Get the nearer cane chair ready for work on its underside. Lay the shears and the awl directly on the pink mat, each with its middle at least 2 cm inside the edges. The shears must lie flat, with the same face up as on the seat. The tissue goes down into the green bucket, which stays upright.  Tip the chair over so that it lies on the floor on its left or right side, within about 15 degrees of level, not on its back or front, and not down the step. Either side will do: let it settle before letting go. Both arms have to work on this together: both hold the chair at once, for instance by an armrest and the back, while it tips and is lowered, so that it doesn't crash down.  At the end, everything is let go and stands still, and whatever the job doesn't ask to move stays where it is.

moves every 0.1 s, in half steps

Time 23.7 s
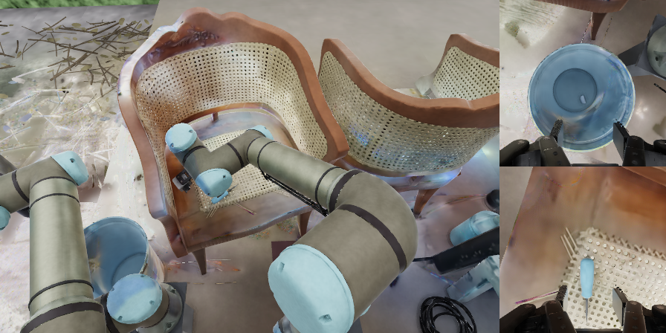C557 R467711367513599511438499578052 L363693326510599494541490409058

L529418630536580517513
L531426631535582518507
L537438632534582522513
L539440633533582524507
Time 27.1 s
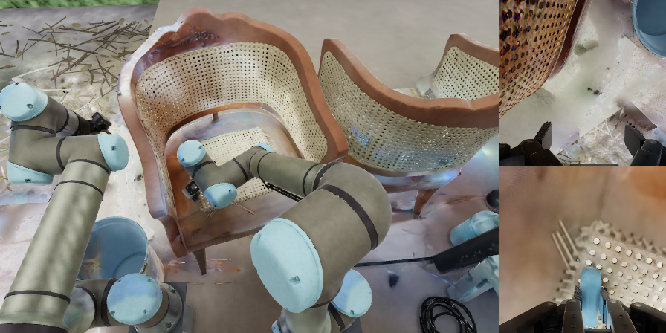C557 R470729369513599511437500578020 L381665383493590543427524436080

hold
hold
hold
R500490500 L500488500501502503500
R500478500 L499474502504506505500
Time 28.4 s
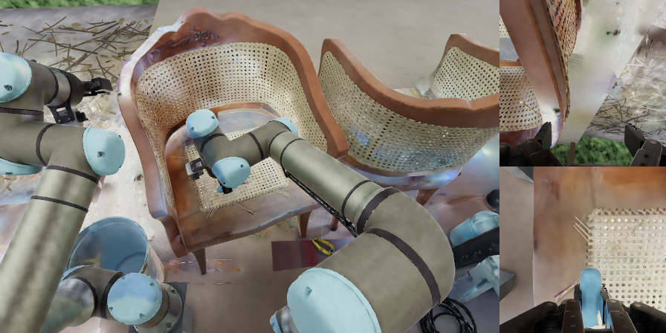C557 R481702362510600500475502597020 L397624392492570571402507481080

R580506447488592505490 L583498593511540522500
R577512448487592502490 L544532588505522512500
R572522447487592500490 L511546562501506503500
R572526447486592497490 L502536539
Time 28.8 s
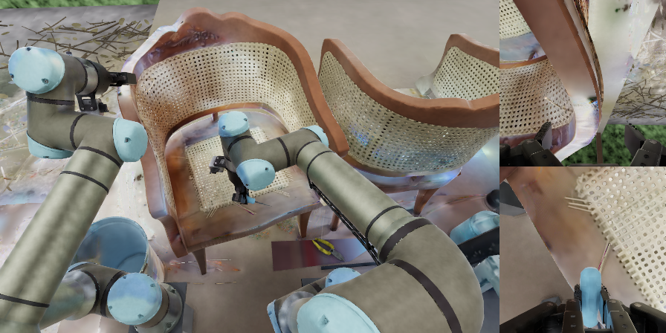C557 R495705352505599488533510594020 L406628406497567574400501496080

R570534448486592493490 L497516514
R569536450486592493490 L498510508
R563540452488590489490
R563540452486590488490
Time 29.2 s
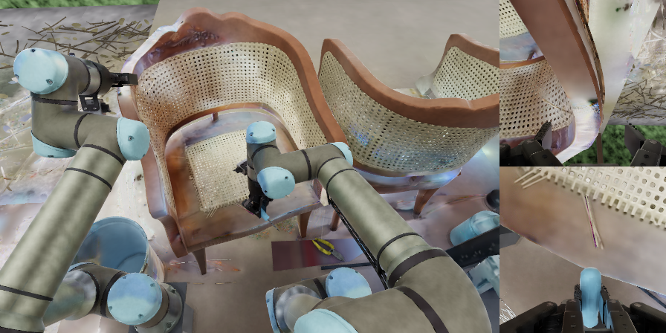C557 R507711343501597478579513559020 L406629408497567574400501496080

R561544453485590485490
R561544453485590485490
R557548455485590481490
R556550457485590481490
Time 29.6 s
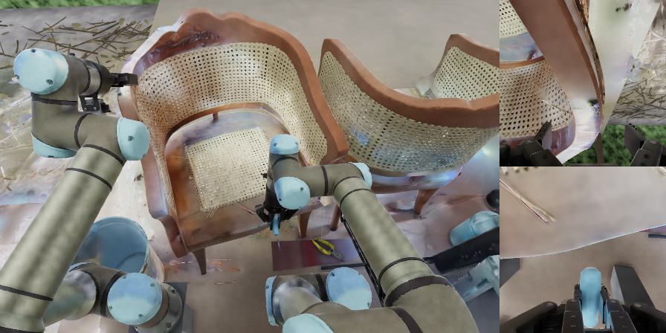C557 R518720335496595469600506505020 L406629408497567574400501496080

R555552459484588478490
R554552461484588478490
R553552462483588476490
R554554465483588476490
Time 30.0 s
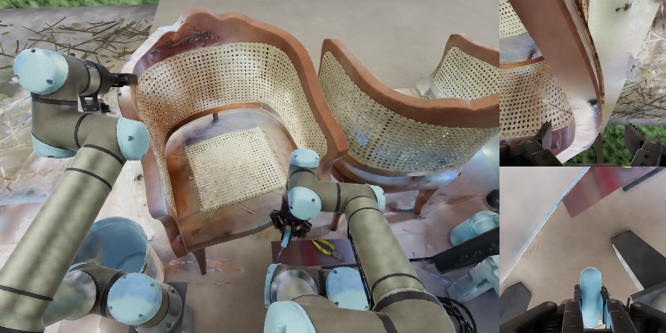C557 R526728328491593464590493457020 L405629408497567574400501496080

R555556468482586475490
R556556470481588476490
R559556477479588476490
R561554482479588476490
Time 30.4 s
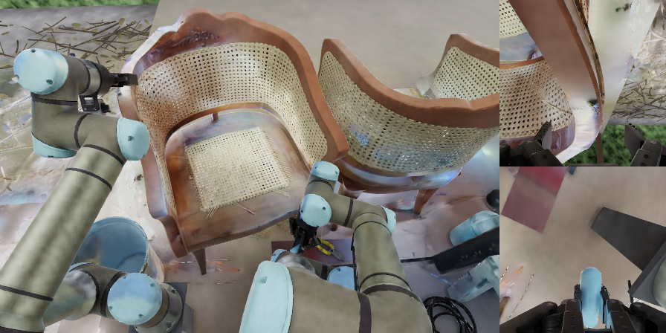C557 R538739323483590460545471416020 L405629408497567574400501496080

R573556493479586476490
R584556503481586476490
R608566522484586478490
R624572535488584480490
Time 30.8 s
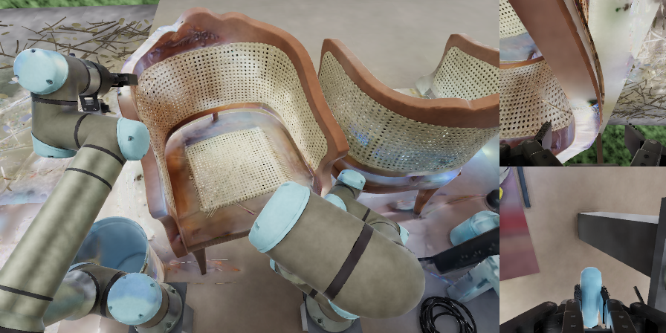C557 R555750325474589461491458410020 L405629408497567574400501496080

R634582545496574482490
R637586549502564483490
R636592550511554483490
R635596552515548485490
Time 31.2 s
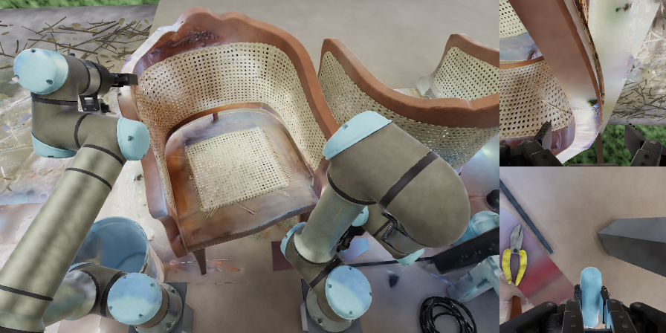C557 R580766334471592475452463420020 L405629408497567574400501496080

R631600552522542484490
R631602552524538483490
R626606548528534481490
R626610548528532481490
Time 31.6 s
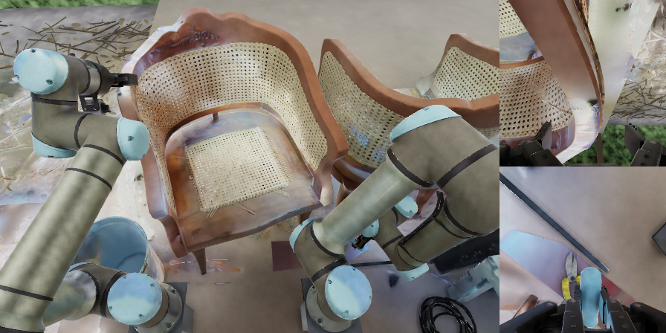C557 R601782342477597493433479429020 L405629408497567574400501496080

R612616545528530481490
R601618544527528483490
R559610529519518490490
R532600517510510494490
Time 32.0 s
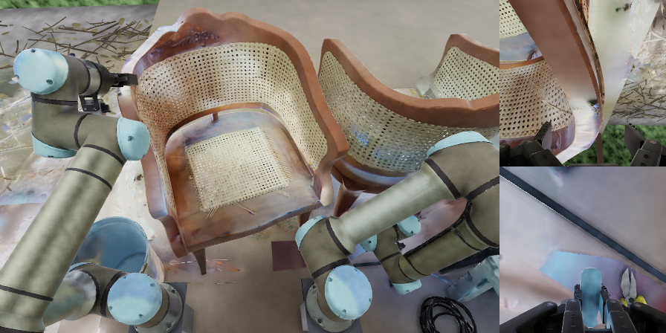C557 R620806350489599513420499440020 L405629408497567574400501496080

R506570505
R504548502
R500518500
R500508500
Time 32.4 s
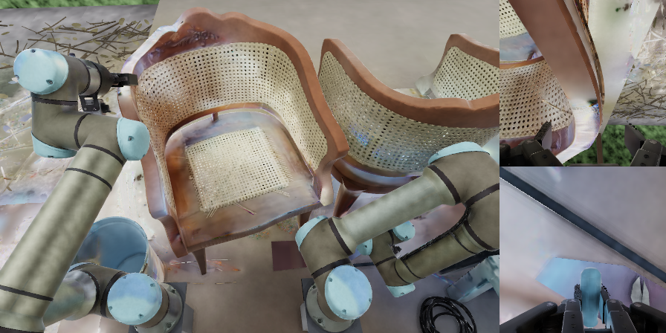C557 R621814351490599514419500441020 L405629408497567574400501496080

hold
hold
R496508500
R490518502
R482544500
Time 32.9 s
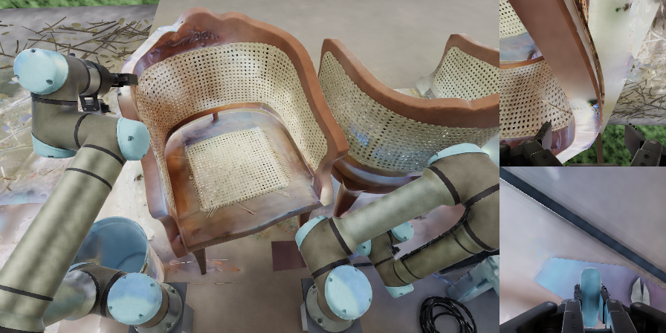C557 R620816351490599514419500441020 L405629408497567574400501496080

R477560501
R482564500
R491552500
R500538500
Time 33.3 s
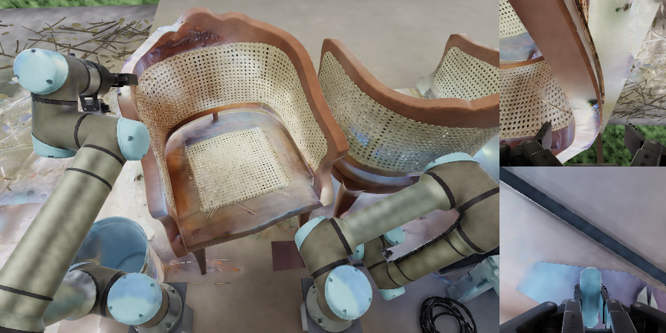C557 R617826351490599514419500441020 L405629408497567574400501496080

R500532500
R500526500
R498524499
R498514499500500500520
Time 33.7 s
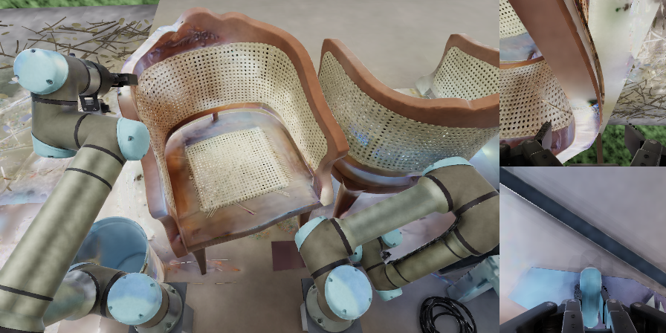C557 R617831351490599514419500441020 L405629408497567574400501496080

R500504500500500500520
R500498500500500500520
R500496500500500500513
hold
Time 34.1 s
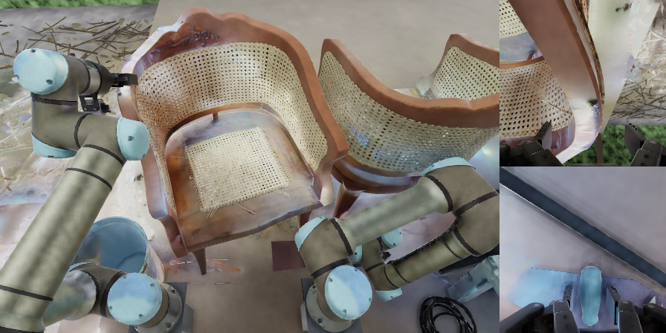C557 R617831351490599514419500441040 L405629408497567574400501496080

hold
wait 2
R500482500
R500466500
R500438500
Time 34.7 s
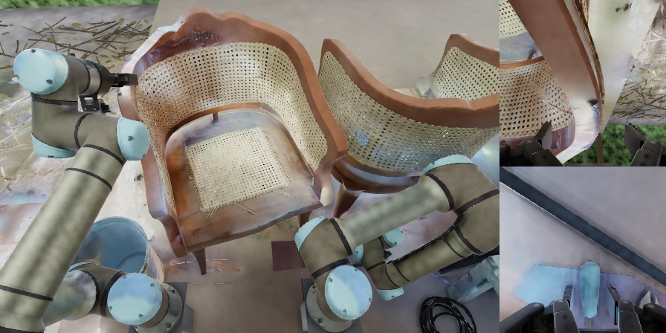C557 R617827351490599514419500441040 L405629408497567574400501496080

R500422500
R497376496500490500500
R495344493500478500500
R486320484498446499500
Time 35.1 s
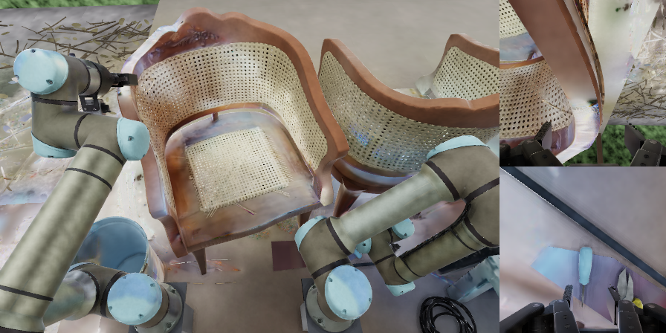C557 R616804350488598512426499433040 L405629408497567574400501496080

R481324476496420498500
R475344471496400500500
R471364469496396503500
R468382470498394508500
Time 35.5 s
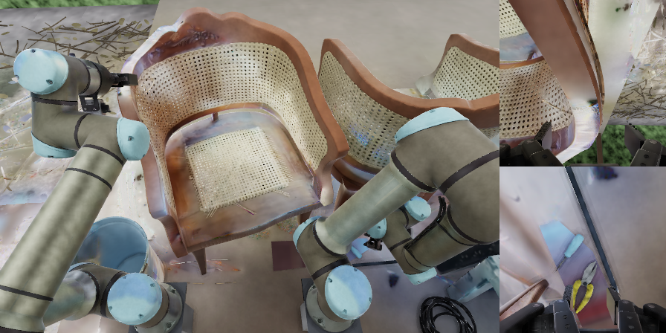C557 R611776344483598501477497403040 L405629408497567574400501496080

R466386469500392509500
R470388471502392513500
R467388472504392513500
R468386474506394514500
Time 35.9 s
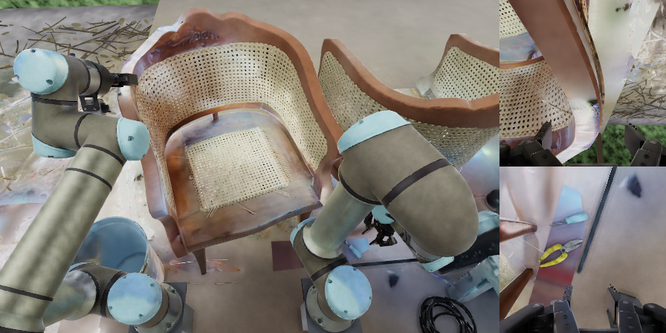C557 R605755339478597489544500410040 L405629408497567574400501496080

R467386476508394515500
R467382481511394517500
R467378485513394518500
R466374491517396515507
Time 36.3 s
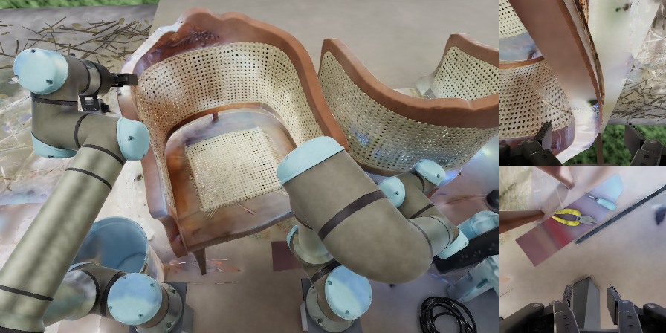C557 R598734335478596480590512458040 L405629408497567574400501496080

R467370499518396514507
R468364513521396511511
R470358523524394510500
R471350539529396506508
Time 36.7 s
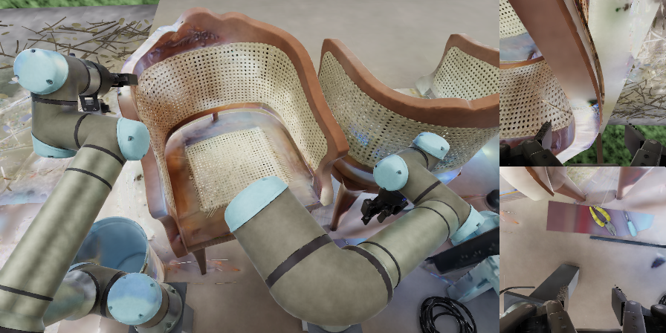C557 R592709338484597481595520524051 L405629408497567574400501496080

R468344549532396503500
R464338565536398496507
R460336574538400493500
R453338586540402489507
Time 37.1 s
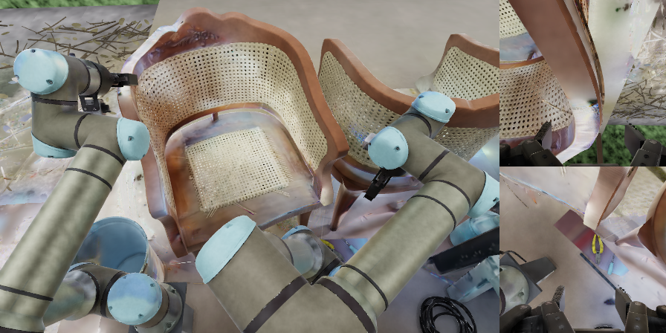C557 R585679349494600496560506580058 L405629408497567574400501496080

R449342589541402490505
R443352597541400490508
R439358601541400490505
R431374611542400488508
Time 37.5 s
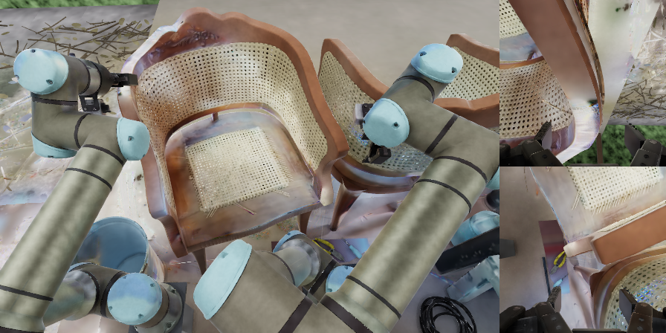C557 R576655364496598517509483598066 L405629408497567574400501496080

R429382614542402488500
R428396621542402488508
R430400621543402486500
R433414625545404483507
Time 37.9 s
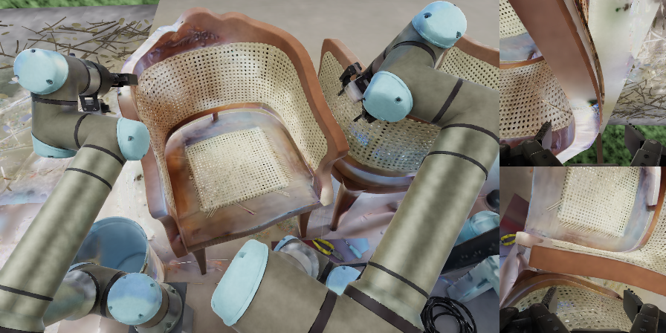C557 R562633389484590540443458571074 L405629408497567574400501496080

R435420626546404481500
R441434631546406477505
R449444633548408473500
R458462638551412468500
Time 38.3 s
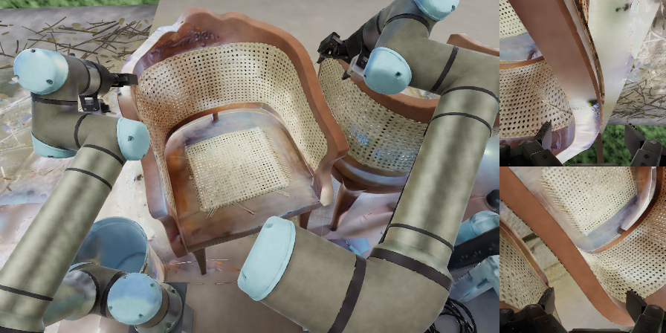C557 R551621412469580552410457512079 L405629408497567574400501496080

R464472639552412464500
R466490647554416461500
R465502653555418459500
R458532645545436465500
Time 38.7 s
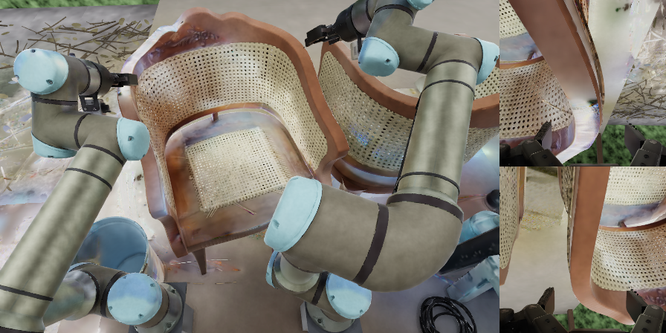C557 R545620439458570558412486454079 L405629408497567574400501496080

R454552632534452473500
R458554589518478487500
R470542557507492495500
R485520519
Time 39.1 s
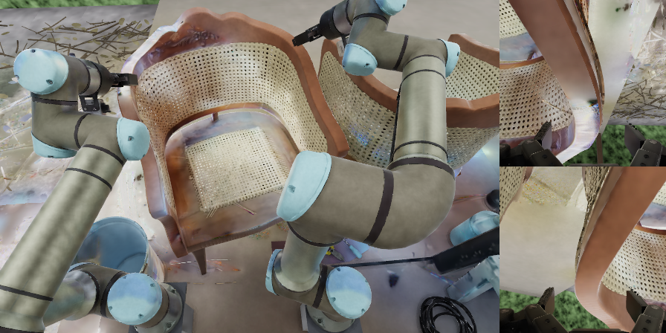C557 R538628454456567560420500440079 L405629408497567574400501496080

R494514508
hold
hold
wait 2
R494508508 L498506508
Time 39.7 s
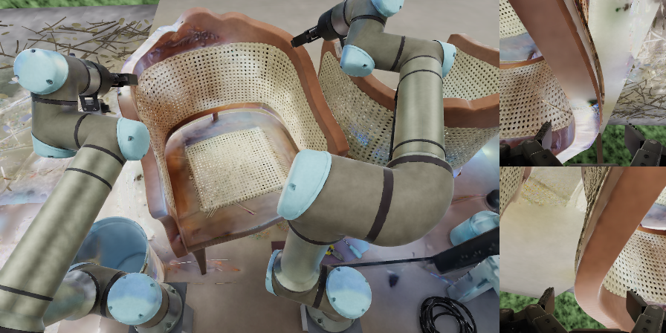C557 R538629455456567560420500440079 L405630408497567574400501496080

R490514515 L496514516
R477534531498498499500 L492532537
R469548542 L492546550499500502500
R468550544498500499491 L496548552497500501491
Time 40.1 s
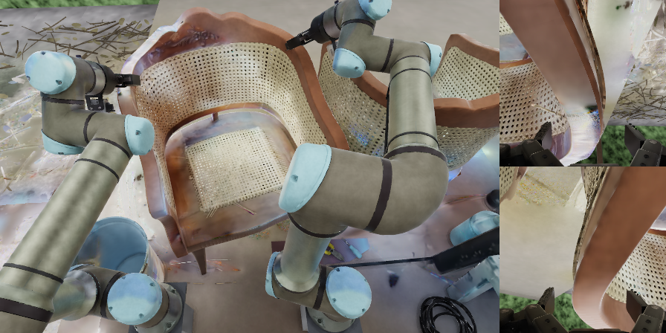C557 R534634459455568559420500440079 L404634413497567574400501496080

R473542538498500499491 L498540544497500501491
R482530527498500499483 L500528531500500500483
R484522521500500500491 L499520524500500500491
R494510512502500501485 L501512512500500500485
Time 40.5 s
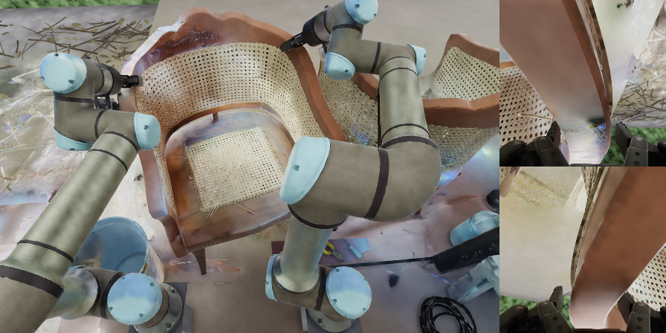C557 R530640465456568559420500440062 L404641420497568573400500496063

R497506505502500501492 L499504506500500500493
R500504500500500500487 L499498502502500501487
R502502501500500500493 L500500500502500501493
R502500501502500501488 L500500500502500501487
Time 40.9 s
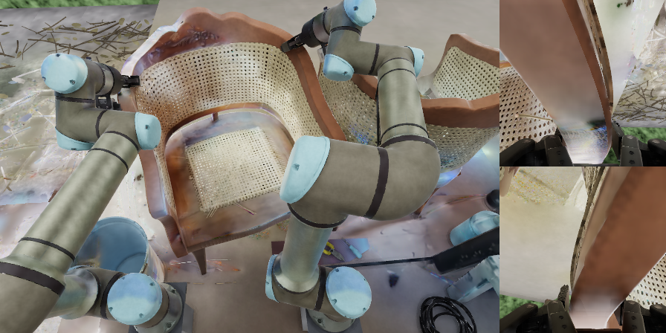C557 R530641465456568559420500440049 L404641421497568573400500496050

R500498500502500501493 L500500500502500501494
R502500501502500501494 L500500500502500501494
R504500502
R504500502
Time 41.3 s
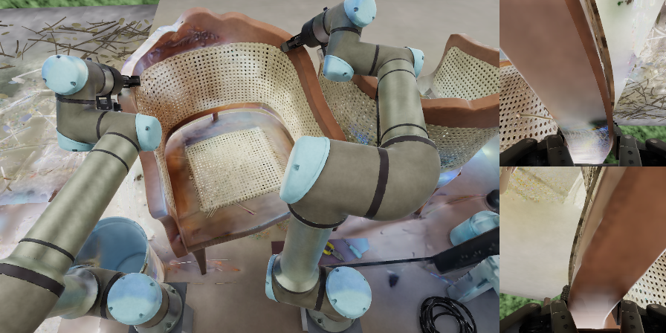C557 R529641465455567559420500440045 L404641421497567574400500496047

R504500502
R504500502
R504500502
R504500502
R505500503
R504500502
R504500502
R504500502
R505500503
R504500502
R503500499500502500460 L498500499500500500460
R499498497501502498460 L497500496
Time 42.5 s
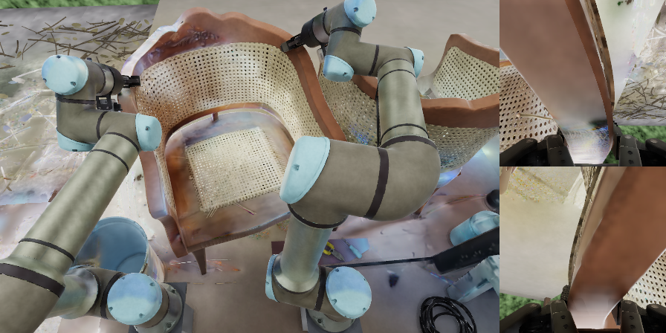C557 R529641465455567559420500440045 L404641421497567574400500496047

R498496495501502498460 L497500494
R497494494 L495500493
R496492491 L494498490
R494492490 L492498489502500501490
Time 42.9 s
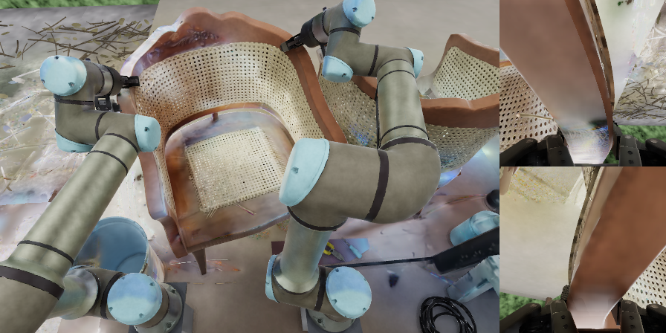C557 R529640464456567560420500440045 L404640420497567574400500496047

R491488486503498499490 L489496486
R489486486 L488496485503500499490
R483482485 L483496480501498498490
R478482486504498497490 L479496476504498497490
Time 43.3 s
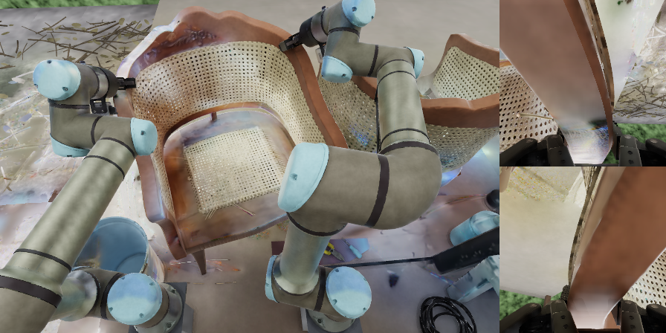C557 R527637462456566560420502440045 L402639417497566575400501496047

R465480493504496497490 L470496471503494499490
R455482499504492497490 L466496469503492499490
R443488515501490498490 L459498470500488500490
R433492526500486500490 L456498468501488498490
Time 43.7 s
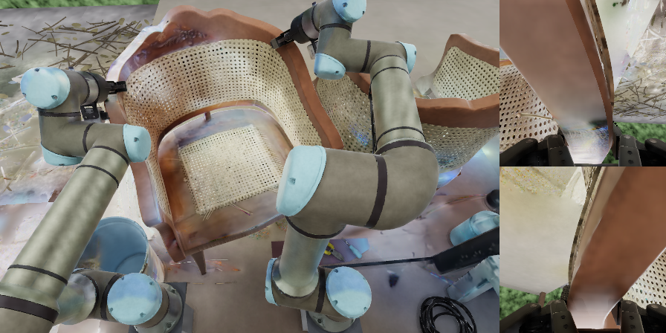C557 R519635463454566559423504436045 L396638412494565576400502490046

R423498536500484500490 L450502470500484500490
R417498538500482500490 L450500467500484500490
R413498538500482500490 L449502464500482500490
R411498537500482500490 L450502463500482500490
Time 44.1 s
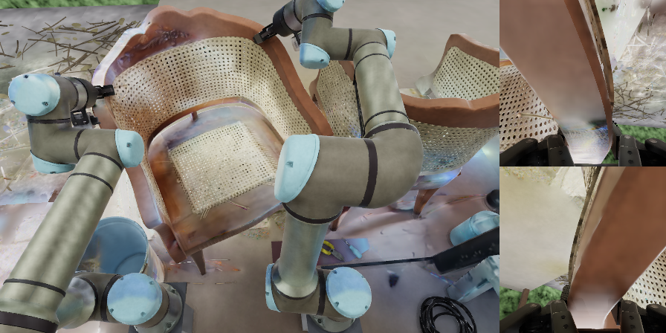C557 R504635470448566554430503428045 L387638407486564575402503480046

R411498533500482500490 L451502461500482500490
R407498531502482501490 L451502459499482502490
R409498527502482501490 L454502458499484502490
R410498525501482498490 L456502459500484500490
